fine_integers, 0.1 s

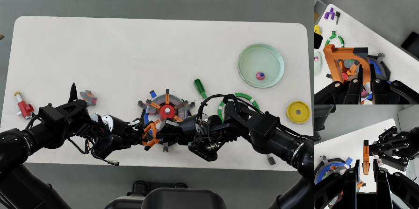R 264 19 324, -13 66 -74, 32 73 61, 27. L 258 81 261, -11 -65 -75, -58 66 -48, 13. Camera 140 29 1358, 21 1 -98, 5 -100 0
26364,1872,32375,-3769,-27029,-10077,2693,25809,8065,26126,7683,-25650,9004,1258

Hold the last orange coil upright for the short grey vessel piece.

26132,2474,31642,-3732,-27048,-10026,2742,25804,8064,26124,7686,-25636,9007,0
